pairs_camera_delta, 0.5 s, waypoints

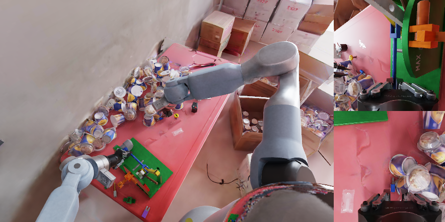R -31 22 1011, -22 34 91, -54 -82 17, 21. L -167 197 879, 41 -3 91, -48 84 24, 7. Camera 906, 0 -60 -80

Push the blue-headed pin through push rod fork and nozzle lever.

R: position x=+3 y=+8 z=+51 rotation rx=-2.8 ry=+3.7 rz=-0.6 grip=+1 | L: position x=+0 y=+0 z=+0 rotation rx=+0.0 ry=+0.1 rz=+0.0 grip=-7
